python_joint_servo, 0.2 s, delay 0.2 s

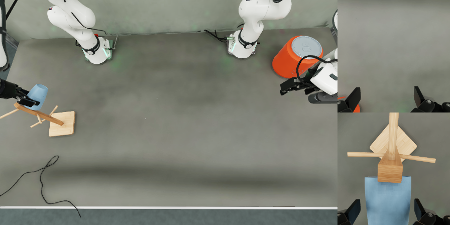R joints -9 -4 -11 -117 3 104 23, 474 -659 312, -12 11 -99, -66 -75 0, 89. L joints -6 0 2 -94 -1 91 -3, 542 489 440, -5 -2 -100, 0 -100 2, 89. Camera 820 42 1047, -33 -4 -94, 1 100 -5
right.servo_j([-0.149, -0.062, -0.183, -2.041, 0.056, 1.822, 0.394])
right.gripper.move(0.089)
left.servo_j([-0.102, -0.003, 0.040, -1.636, -0.018, 1.580, -0.056])
left.gripper.move(0.089)

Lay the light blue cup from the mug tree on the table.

right.servo_j([-0.146, -0.083, -0.180, -2.092, 0.052, 1.862, 0.394])
